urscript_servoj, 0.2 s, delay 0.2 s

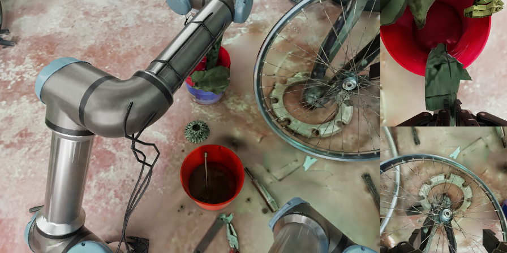R joints 44 -127 110 -95 -71 -40, 373 -377 432, 48 -2 -88, 3 100 -1, 88. L joints 59 -47 48 -106 -89 0, 795 -7 248, 24 -11 -97, 51 86 3, 9. Camera 5 15 882, 49 8 -87, 2 -100 -8
servoj([0.7733, -2.2117, 1.9165, -1.6571, -1.2347, -0.7029]) # right
rq_move(0) # right
servoj([1.0258, -0.8286, 0.8424, -1.8484, -1.5463, 0.0038]) # left
rq_move(228) # left

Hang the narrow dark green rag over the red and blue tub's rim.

servoj([1.0290, -0.7947, 0.8129, -1.8543, -1.5466, 0.0067]) # left
rq_move(255) # left
